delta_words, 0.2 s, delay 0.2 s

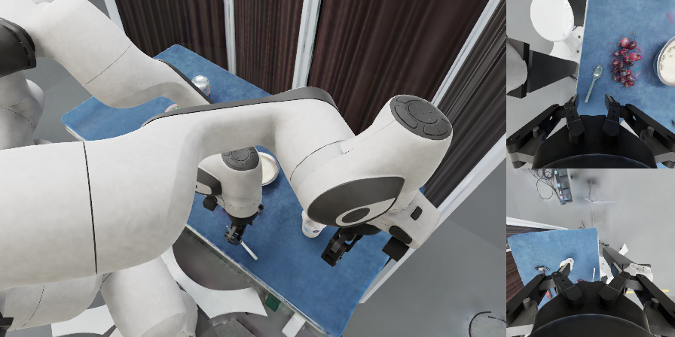R 174 595 253, -2 100 -1, -68 -2 -73, 85. L -19 843 392, 0 100 0, 47 0 88, 54. Camera 942, 1 82 57, 100 -1 0

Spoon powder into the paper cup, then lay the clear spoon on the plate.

R tipaway 0 L right 22 down 40 near 24 cw 18 close 2
